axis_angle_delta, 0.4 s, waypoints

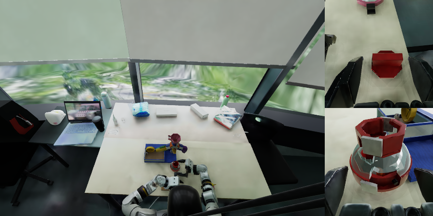R 333 -16 29, 16 95 -27, 99 -17 -1, 78. L 207 -42 31, -5 -87 -49, -100 6 -1, 53. Camera -73 66 1016, 70 4 -71, 6 -100 0

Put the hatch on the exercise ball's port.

right position: 0.1 0.5 0.5; rotation: 0.56 -0.68 0.47 1.4; gripper: 7.9
left rotation: 0.60 0.68 0.42 0.6; gripper: 5.2
